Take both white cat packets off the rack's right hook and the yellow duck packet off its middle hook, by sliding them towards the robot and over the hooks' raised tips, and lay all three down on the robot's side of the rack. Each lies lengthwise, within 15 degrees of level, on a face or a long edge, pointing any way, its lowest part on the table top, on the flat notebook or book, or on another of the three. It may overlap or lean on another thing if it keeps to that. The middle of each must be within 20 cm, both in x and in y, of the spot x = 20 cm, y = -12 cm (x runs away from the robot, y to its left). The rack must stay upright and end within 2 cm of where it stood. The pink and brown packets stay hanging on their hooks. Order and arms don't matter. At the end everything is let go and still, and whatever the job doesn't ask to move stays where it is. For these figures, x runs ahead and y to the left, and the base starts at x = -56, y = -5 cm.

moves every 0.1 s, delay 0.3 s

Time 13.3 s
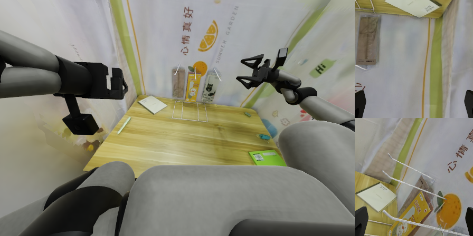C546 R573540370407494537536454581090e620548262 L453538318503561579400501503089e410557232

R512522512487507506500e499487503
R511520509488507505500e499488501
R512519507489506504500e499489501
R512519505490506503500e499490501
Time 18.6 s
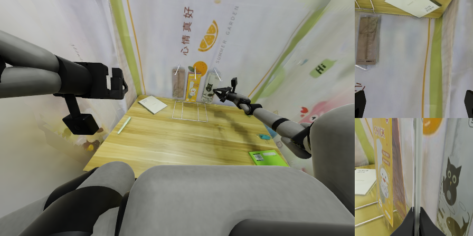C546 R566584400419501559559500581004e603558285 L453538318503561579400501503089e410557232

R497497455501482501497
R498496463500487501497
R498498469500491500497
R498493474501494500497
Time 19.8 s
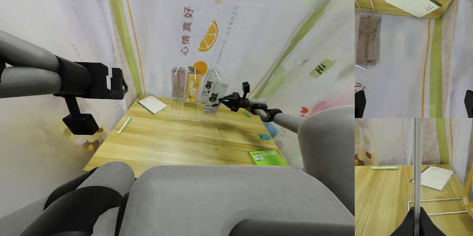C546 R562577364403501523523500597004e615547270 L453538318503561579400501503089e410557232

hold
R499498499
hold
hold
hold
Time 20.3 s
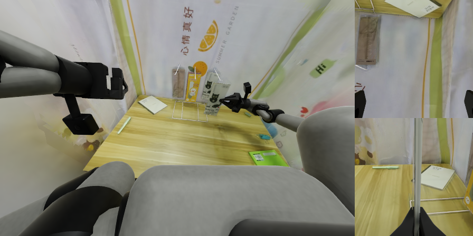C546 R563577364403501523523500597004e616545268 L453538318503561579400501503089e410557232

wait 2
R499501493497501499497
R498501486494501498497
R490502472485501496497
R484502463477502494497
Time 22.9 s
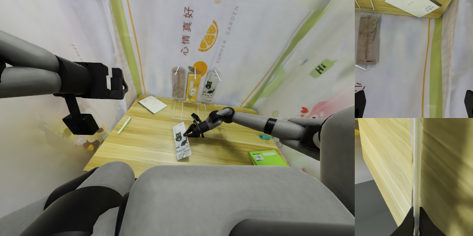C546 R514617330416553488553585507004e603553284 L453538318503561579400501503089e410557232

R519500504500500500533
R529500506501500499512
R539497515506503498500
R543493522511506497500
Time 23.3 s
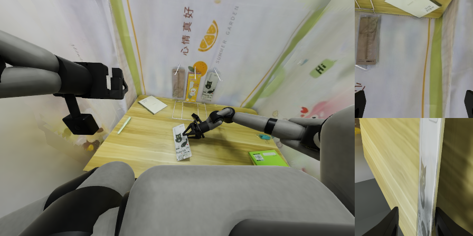C546 R516617330416552487551585507043e605551283 L453538318503561579400501503089e410557232

R547487532519509496500
R548483537524511495500
R549482539526512495500
R549483539526513495500
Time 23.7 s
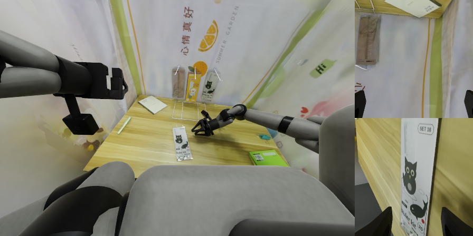C546 R533614339417556502556582516044e610545277 L453538318503561579400501503089e410557232

R547483539527512495500
R545482540527510495500
R540480542528508495500
R538479545529507495500
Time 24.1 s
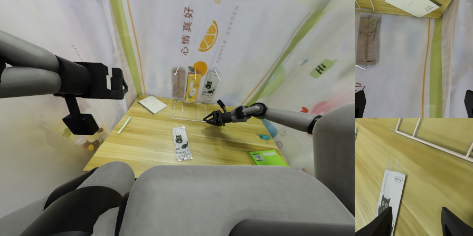C546 R550607354424555534564569532044e615538270 L453538318503561579400501503089e410557232

R535481546530505495500
R531482546530503495500
R523481547529501495500
R519481548529500495500
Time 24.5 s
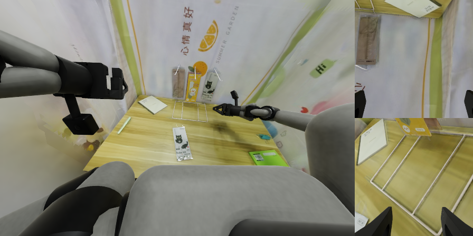C546 R569597375435536567575543550044e616539267 L453538318503561579400501503089e410557232

R515482543527499496500
R511486536523498497500
R506493523514499498500
R502496515509499499500
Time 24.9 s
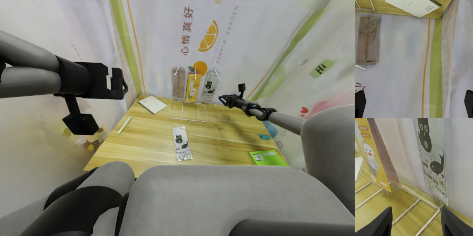C546 R580588395438511578578512561044e613550273 L453538318503561579400501503089e410557232

R499496507505499499500
R500497503
R498498501
R498497501
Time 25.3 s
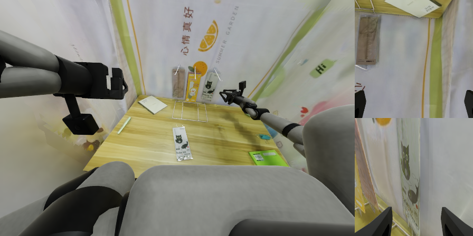C546 R582586402437500578578501563044e608558279 L453538318503561579400501503089e410557232

R499498500
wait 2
R499498500
hold
R496499505
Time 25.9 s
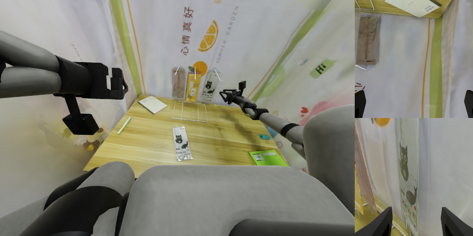C546 R581586402437500578578501563044e607559280 L453538318503561579400501503089e410557232

R493499510500501500500
R484498519500503500500
R477498526500505500500
R472498524
R472499519
R483501512
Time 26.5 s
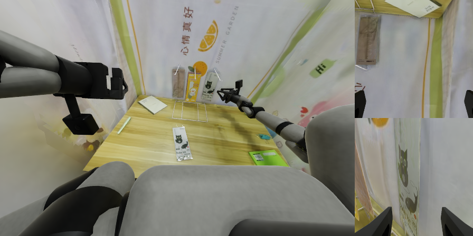C546 R576586408440500580580499560044e604560284 L453538318503561579400501503089e410557232

R491501508
R497502504
R502503502
R503503501
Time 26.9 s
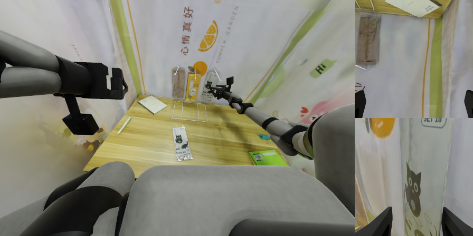C546 R567584413439499580580500561044e598562289 L453538318503561579400501503089e410557232

R503503501
R503504501
R503503501
R502502501
hold
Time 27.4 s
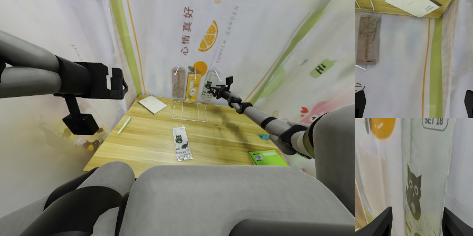C546 R567584413440499580580500560044e598562289 L453538318503561579400501503089e410557232

hold
hold
R500500499500500500460
R500500499500500500460
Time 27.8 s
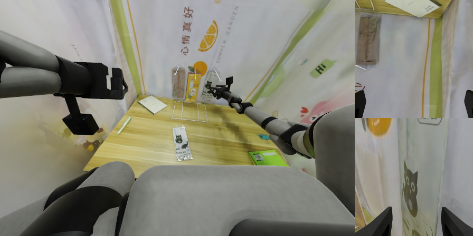C546 R567585414440500580580500560044e598561289 L453538318503561579400501503089e410557232

R499500498500499500471
R499499498500499501491
R499499498
R499499498
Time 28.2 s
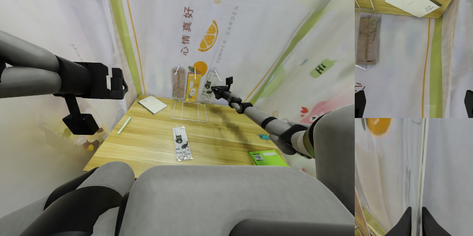C546 R567585414441500580580500559004e598561289 L453538318503561579400501503089e410557232

R499498495
R498497492500498500497
R500497489500493500497
R501497486500488501497
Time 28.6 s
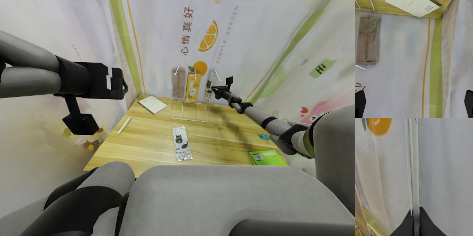C546 R567584413440500580580499560004e599561289 L453538318503561579400501503089e410557232

R500498480500483501497
R502499477500480501497
R503498472500479500497
R502497469500479501497
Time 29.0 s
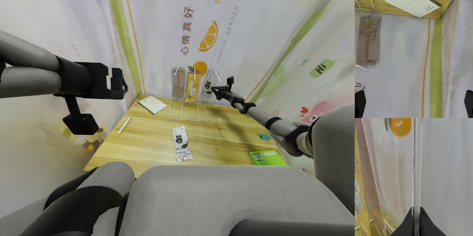C546 R565584407427501569569500573004e600560287 L453538318503561579400501503089e410557232

R500496463501481501497
R501497459501484501497
R500499456500488500497
R498500456500492500497
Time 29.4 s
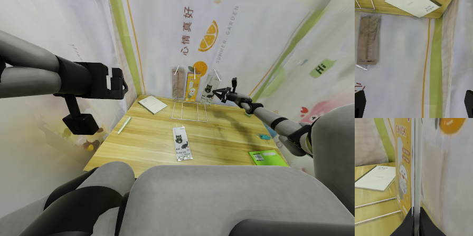C546 R565583394410500544544500590004e603558285 L453538318503561579400501503089e410557232

R499499463500496500497
R501498471
R501494478
R500491480
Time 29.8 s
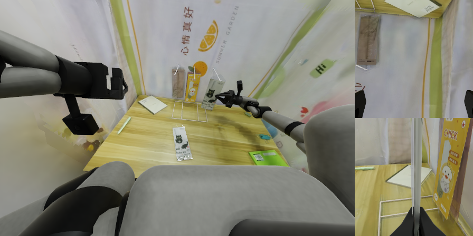C546 R563582377405500531531500595004e610554277 L453538318503561579400501503089e410557232

R501490481
R501490481
R501493483
R500495484
